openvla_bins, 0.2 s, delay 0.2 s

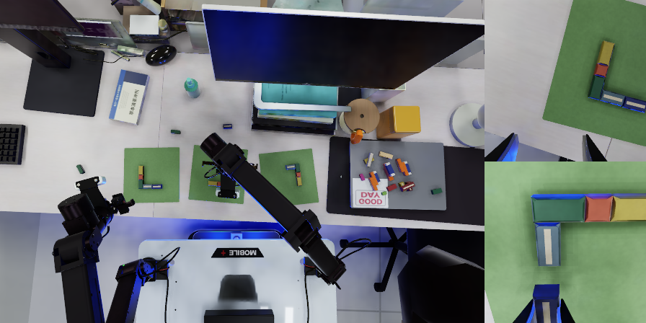R -40 18 921, -3 10 99, -100 -9 -2, 14. L -390 113 812, -13 -31 94, 96 -27 4, 44. Camera 958, 3 -9 -100

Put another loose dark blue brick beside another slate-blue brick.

127 129 130 129 128 128 0 128 128 128 128 128 128 128
